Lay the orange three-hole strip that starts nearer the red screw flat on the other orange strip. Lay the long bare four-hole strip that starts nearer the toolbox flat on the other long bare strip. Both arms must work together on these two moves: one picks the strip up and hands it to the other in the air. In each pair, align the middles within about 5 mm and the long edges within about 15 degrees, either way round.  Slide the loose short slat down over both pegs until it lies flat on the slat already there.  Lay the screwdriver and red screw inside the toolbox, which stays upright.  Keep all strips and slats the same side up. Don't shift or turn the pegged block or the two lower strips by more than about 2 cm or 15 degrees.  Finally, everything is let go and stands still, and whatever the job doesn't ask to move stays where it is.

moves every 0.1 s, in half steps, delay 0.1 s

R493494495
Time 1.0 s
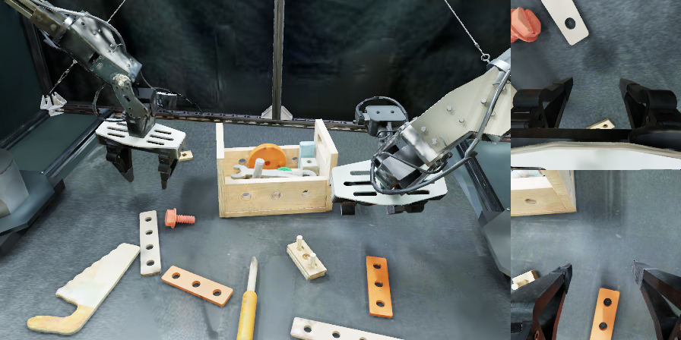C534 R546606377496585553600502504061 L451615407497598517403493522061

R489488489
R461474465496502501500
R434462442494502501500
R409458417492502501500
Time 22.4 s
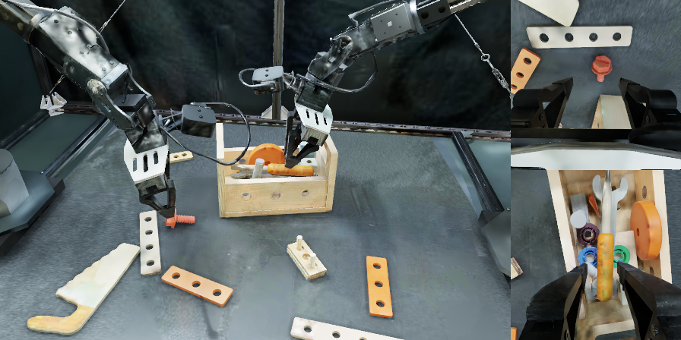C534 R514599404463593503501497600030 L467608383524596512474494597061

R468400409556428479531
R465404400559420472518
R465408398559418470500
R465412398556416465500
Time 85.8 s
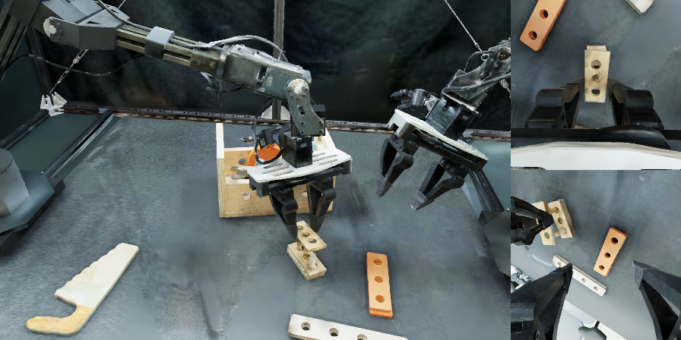C534 R553596369454588488588547511060 L521610367506599486409500458028

L499510496
L502508500
L502502500
hold
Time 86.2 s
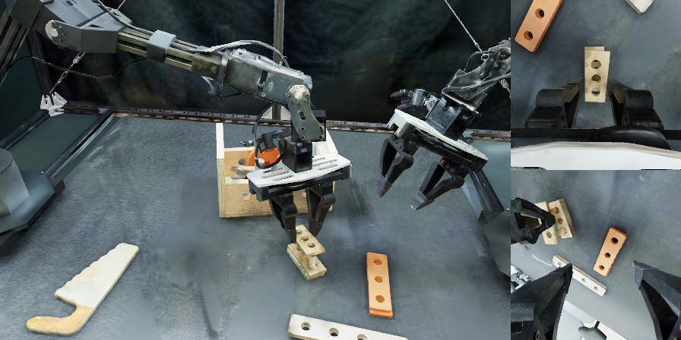C534 R553596369454588488588547511060 L521612366505599486409499458028

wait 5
L500502500498502498490
L502504502
L500508502
L496510501
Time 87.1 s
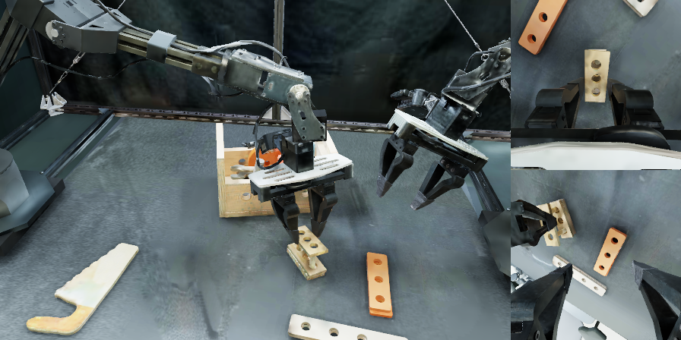C534 R553596369454588488588547511060 L522612366507599485409500458028

L494514503
L492514503
L492514501
L494510499
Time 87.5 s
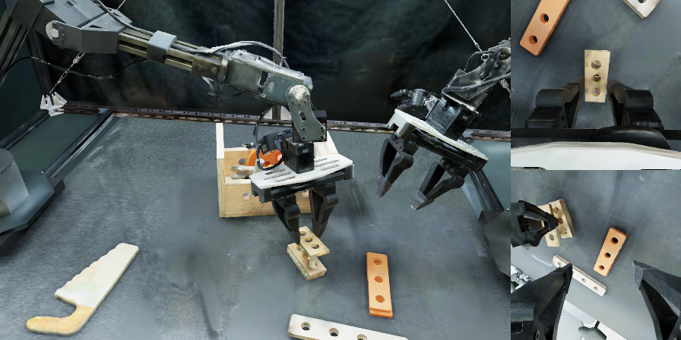C534 R553596369454588488588547511060 L522612366508599485409501458028

L494510497
L498506498
L498506496
L498506496
L498508496
L499508496
L498510498
L498512496
L496516499
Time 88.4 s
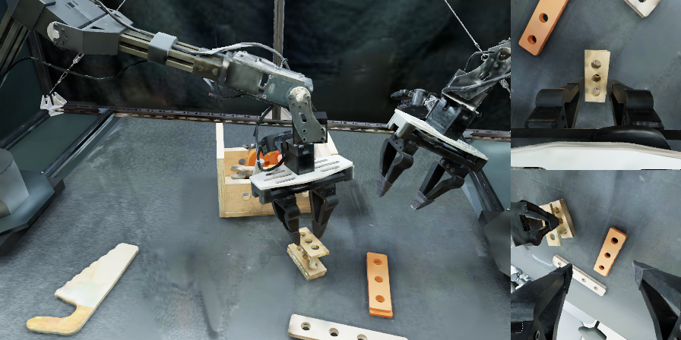C534 R553596369454588488588547511060 L522612365507599485409500458028

L496518497
L496520499
L496522497
L492524499
L492522497
L492522499
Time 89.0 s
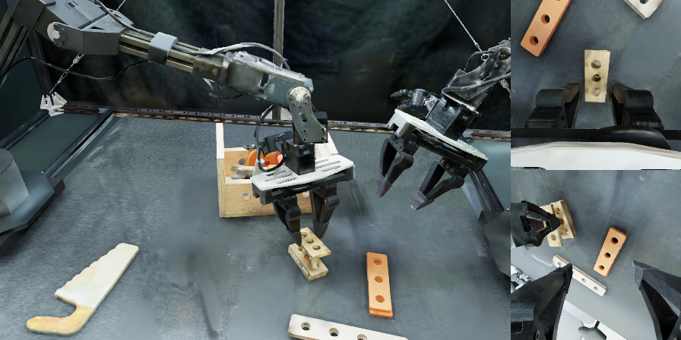C534 R553596369454588488588547511060 L523612365508599485409501458028

L492520499
L492520499
L490522497
L490522499
L490522499
L492520497
L492520499
L492520499
L490522497
L490522497
L492522501
L492520499
L494514499
L494510499
L496502499
L500496498
L496492502
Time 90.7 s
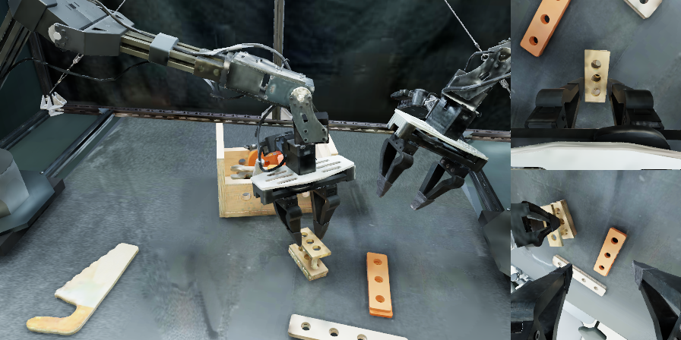C534 R553596369454588488588547511060 L523612365507599485409500458028

L495486505
L497488504
L498488502
L498492502
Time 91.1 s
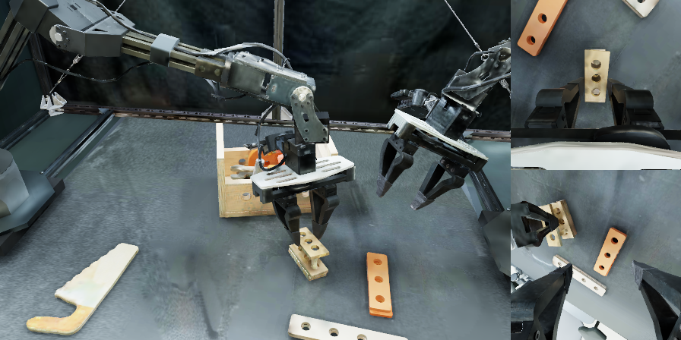C534 R553596369454588488588547511060 L522612365506599485409499459028

L499492504
L499494506
L498498502
L499496506
L498496502
L499494504
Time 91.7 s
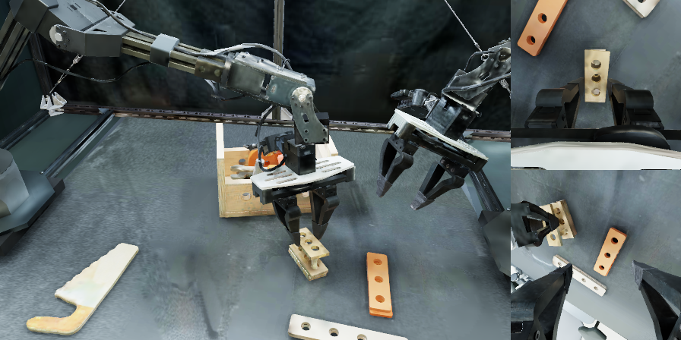C534 R553596369454588488588547511060 L522612365506599485409499459028

L499494504
L498496502
L499494504
L496496501
L498494502
L502492504
L500496500
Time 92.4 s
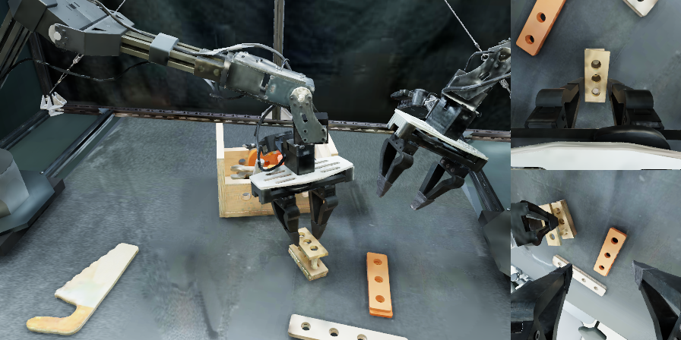C534 R553596369454588488588547511060 L522612365506599485409499459028

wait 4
L500498502
L501498504
hold
L501502504
L501502504
L501504504
L500504502
L500504502
L500506502
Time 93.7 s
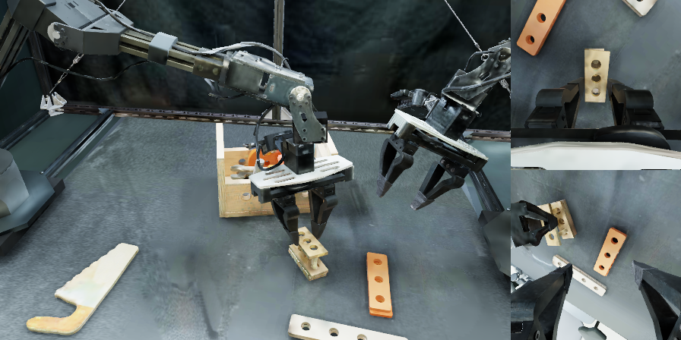C534 R553596369454588488588547511060 L521612365506599485409500459028

L501506504
L501508504
L498510502
L500510502
L498508502
L501506504
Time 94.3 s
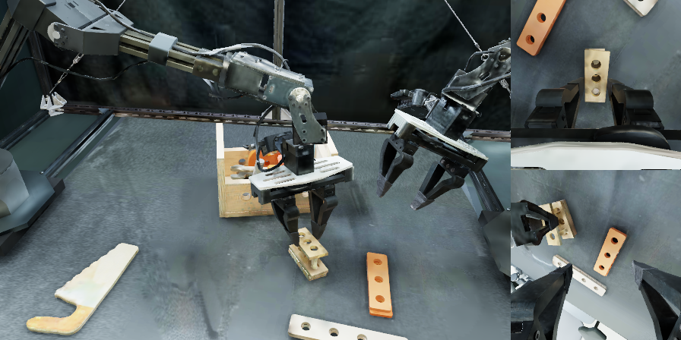C534 R553596369454588488588547511060 L522613366507599485409500459028

L501506504
L498508502
L500506502
L500506500
hold
L498506500
L500506500
L500506502
hold
L498504498
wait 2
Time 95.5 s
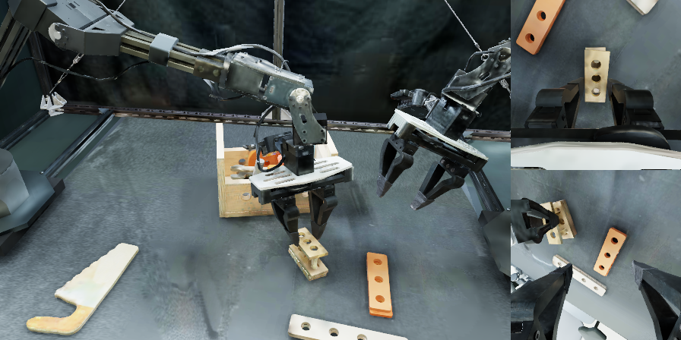C534 R553596369454588488588547511060 L522613366506599485409500459028

L500502498
L500504498
L500504498
L500504500
L498504500
hold
L498502500
L499500496
L502500498
L501502494
L503500494
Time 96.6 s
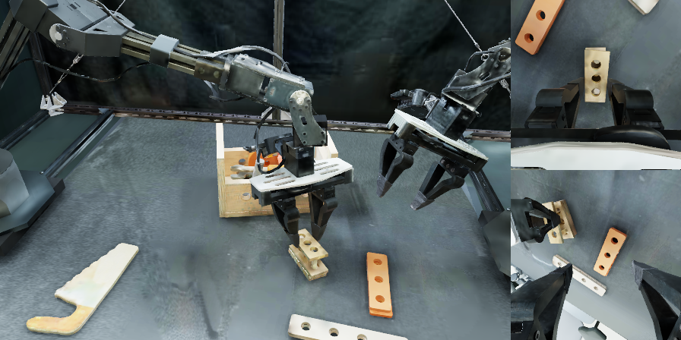C534 R553596369454588488588547511060 L522614366506599485409500459028

L505498493
L503498494
L503496496
L505496495
L503498496
L503498496
L501496496
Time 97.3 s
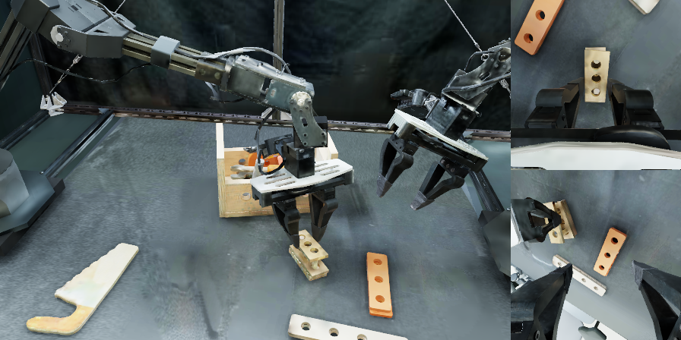C534 R553596369454588488588547511060 L522614366506599485409499459028

L501498496
L502498498
hold
hold
L502496500
